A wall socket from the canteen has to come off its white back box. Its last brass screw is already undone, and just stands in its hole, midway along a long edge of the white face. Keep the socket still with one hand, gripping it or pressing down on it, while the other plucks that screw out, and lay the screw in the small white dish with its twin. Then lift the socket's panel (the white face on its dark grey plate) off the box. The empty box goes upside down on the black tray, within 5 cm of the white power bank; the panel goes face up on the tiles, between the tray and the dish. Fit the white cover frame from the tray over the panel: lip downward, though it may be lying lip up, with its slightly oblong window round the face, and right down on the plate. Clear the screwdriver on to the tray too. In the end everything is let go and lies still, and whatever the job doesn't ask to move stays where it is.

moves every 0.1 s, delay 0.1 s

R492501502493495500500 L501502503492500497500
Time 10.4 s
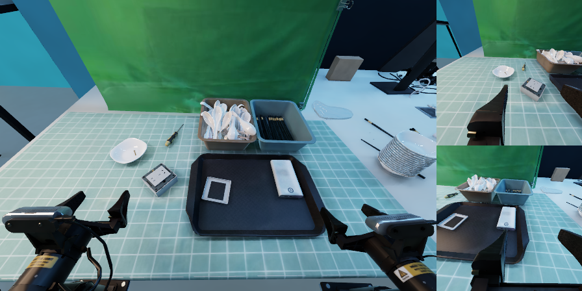C546 R581599291495539592600496507100 L434591294498522597600498503100

R484502503487491499500 L502504506485500495500
R476502505483486498500 L503504509480499492500
R473501506483485497500 L503503510479498491500
R468502507484483496500 L504505512478498489500
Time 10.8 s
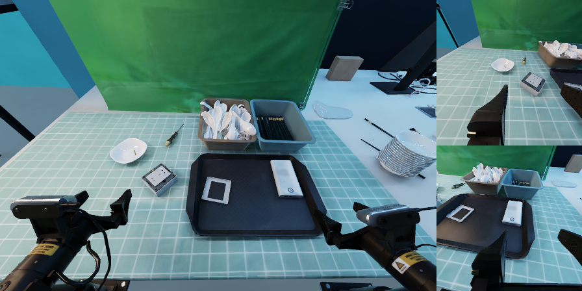C546 R576600291486552584598496518100 L435593296499538592600495503100

R466502508484482495500 L505506513478497488500
R461502510485482495500 L505506514478496488500
R458502511487482494500 L505507515478495488500
R471500509492489496500 L504504510485496492500
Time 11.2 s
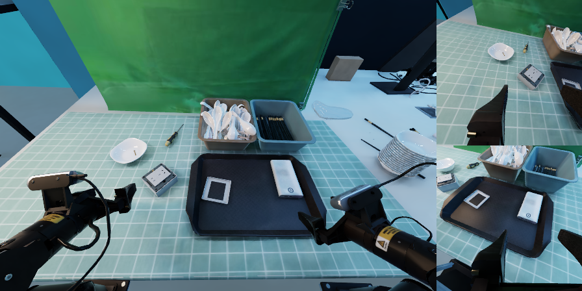C546 R565602293473568568592497539100 L436595300502560580598484509100

R471501509494490496500 L504504509487496494500
R467502510494489495500 L504505510487496494500
R462502511494488495500 L504505511486496494500
R459501512495489496500 L504505512486496494500
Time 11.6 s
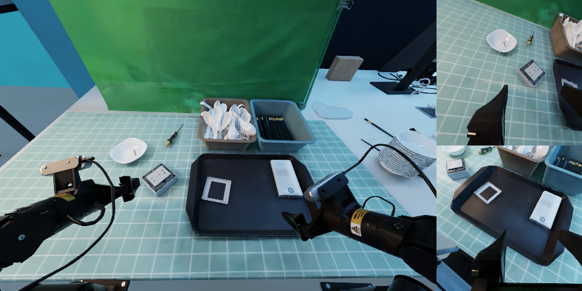C546 R554603295469576557586497551100 L437597303503572569596479517100

R457502513496490496500 L505505512486496494500
R456503513496490496500 L505506512486495494500
R467502510498493497500 L504504509490496495500
R467502510499493498500 L504504509490495496500
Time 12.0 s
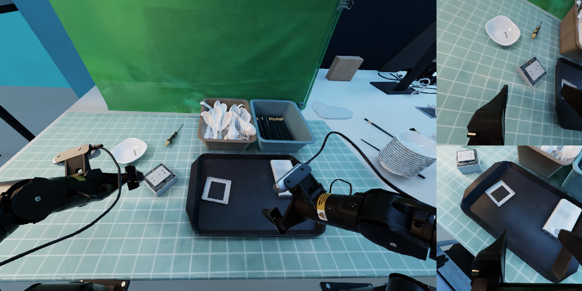C546 R541604298467581548579496561100 L438598307505581558594476525100

R463503510499494498500 L505505511489495496500
R456503512499493499500 L505506513487494495500
R467502509500495499500 L504504510490496496500
R466503509501495500500 L504505510490495497500
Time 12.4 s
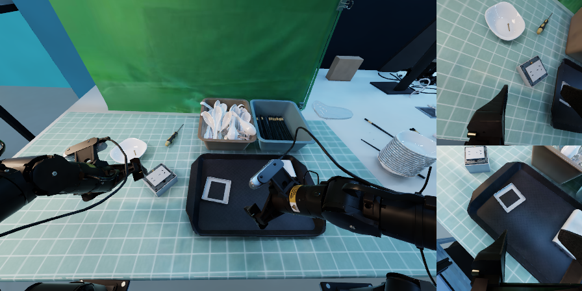C546 R530605301466583544574495567100 L439600310506588548591476533100

R463503510501495500500 L504506511489494497500
R456504512501495500500 L505506513487492496500
R466502509501496501500 L504505510490494497500
R466503509501497501500 L504505510490494498500
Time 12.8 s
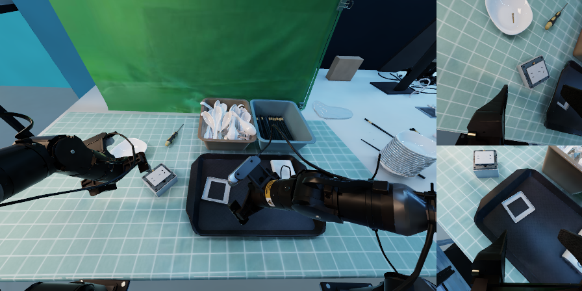C546 R519607304465584542571494571100 L440602313507593537588477542100

R463504510502497502500 L505507511489493499500
R456504511502497502500 L505508514488492498500
R466503509502497502500 L504506510490494499500
R466502509502497502500 L504506510490493499500
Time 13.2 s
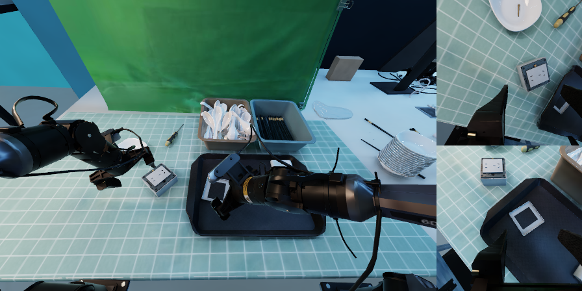C546 R507608307462583542569494573100 L441604317506596527584480551100

R462503510502497503500 L505506512489492500500
R456504511502497504500 L505508514488491500500
R466503508502498503500 L504506511491493500500
R466503508502498503500 L504506511491492500500
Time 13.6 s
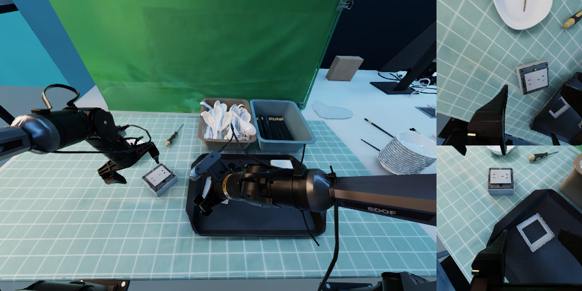C546 R496609310459581542567495574100 L442606322505598517579486560100

R462503509503499504500 L505507512490491501500
R456504510503498505500 L505508515489490502500
R466503507502498504500 L504507510491492502500
R466502507502498504500 L504506509492492502500
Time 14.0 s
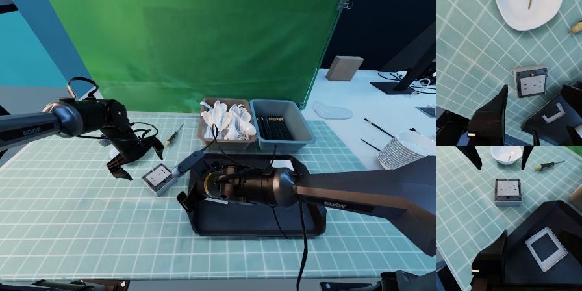C546 R484611312456579543566496575100 L444609326503600508573492568100

R467502508502499504500 L504505509493493502500
R466502508502499505500 L504505509493493502500
R471503506502499504500 L503505507494494502500
R475502505502499503500 L502504505495495502500
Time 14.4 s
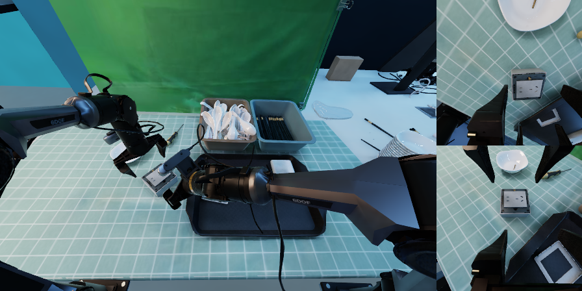C546 R474612315453576544566497575100 L445610330502600501567498574100

R479501504502499503500 L502503503496497501500
R483501504502499503500 L501501501497498501500
R486501503
R487501503
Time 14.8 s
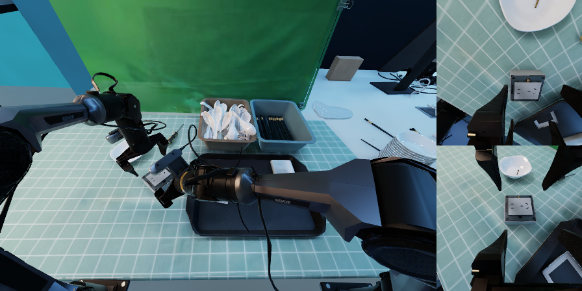C546 R469613316450574545566498575100 L445611331501600498564501577100

R487500502501499502500
R488500502
R489501502501499502500
R491501501
